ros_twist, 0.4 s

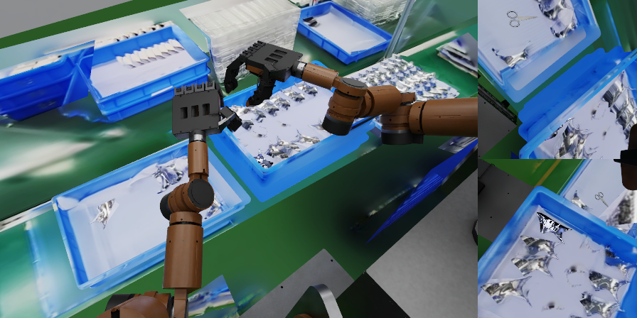R 564 -85 385, -3 38 -92, -97 21 11, 77, tips -93 -68 154, -122 -148 155, -98 -167 153, -37 -90 42, -19 -109 35. L 571 -7 351, 9 -54 -84, 100 5 8, 34, tips -94 76 147, -104 123 145, -76 138 146, -37 91 42, -18 109 35. Camera -5 353 986, 50 -36 -79, -59 -81 0

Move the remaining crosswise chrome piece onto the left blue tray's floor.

right_twist: {linear: {x: 0.001, y: -0.001, z: 0.001}, angular: {x: 0.00, y: 0.00, z: 0.00}}
right_gripper: {position: 0.076}
right_thumb: {thumb_x: 0.000, thumb_y: 0.000, thumb_z: 0.000}
right_index: {index_x: 0.000, index_y: 0.000, index_z: 0.000}
right_middle: {middle_x: 0.000, middle_y: 0.000, middle_z: 0.000}
right_ring: {ring_x: 0.000, ring_y: 0.000, ring_z: 0.000}
right_little: {little_x: 0.000, little_y: 0.000, little_z: 0.000}
left_twist: {linear: {x: 0.022, y: 0.120, z: 0.003}, angular: {x: -0.03, y: -0.03, z: 0.06}}
left_gripper: {position: 0.032}
left_thumb: {thumb_x: 0.000, thumb_y: 0.000, thumb_z: 0.000}
left_index: {index_x: 0.000, index_y: 0.000, index_z: 0.000}
left_middle: {middle_x: 0.000, middle_y: 0.000, middle_z: 0.000}
left_ring: {ring_x: 0.000, ring_y: 0.000, ring_z: 0.000}
left_little: {little_x: 0.000, little_y: 0.000, little_z: 0.000}
